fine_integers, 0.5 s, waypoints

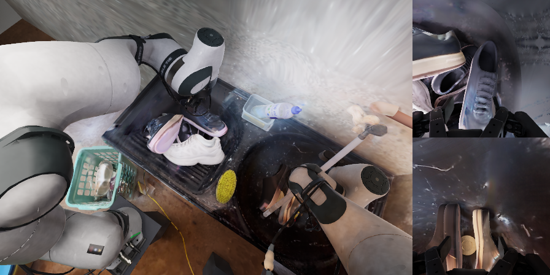R 545 -297 770, 13 1 -99, -2 -100 -1, 79. L 560 249 873, -3 12 -99, 100 0 -3, 66. Camera 229 6 1572, 30 18 -94, 54 -84 1
54543,-29739,76951,-31275,349,-2079,7858,56028,24896,87272,-21458,-21410,-982,6617

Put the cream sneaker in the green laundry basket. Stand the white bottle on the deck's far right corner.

51467,-26792,84184,-30953,1461,-2940,8920,52508,22721,88573,-19609,-22619,1503,4224
